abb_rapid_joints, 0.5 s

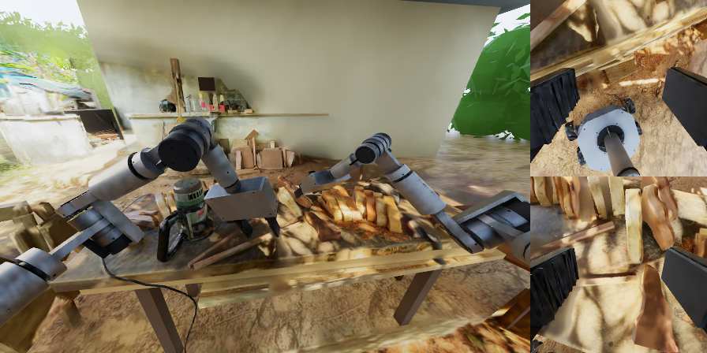R joints 1 49 66 -85 49 88 20, 830 -179 193, 63 28 -72, 40 -91 0, 72. L joints -34 78 -31 -80 -80 96 -78, 597 -3 207, 20 -37 -91, -28 -91 31, 72. Base. Head 0 23. Camera 246 -4 522, 91 -2 -41, -2 -100 0
T_ROB_R: MoveAbsJ [0.8,49.0,65.6,-84.9,48.7,87.9,20.1], vmax, fine, tool0;
T_ROB_R: g_MoveTo 71.9;
T_ROB_L: MoveAbsJ [-34.0,77.8,-31.2,-79.8,-79.9,95.6,-77.7], vmax, fine, tool0;
T_ROB_L: g_MoveTo 71.9;
Set_base [0.0,0.0,0.0];
Set_head [0.0,23.4];

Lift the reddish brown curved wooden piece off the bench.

Set_base [25.4,1.2,0.4];
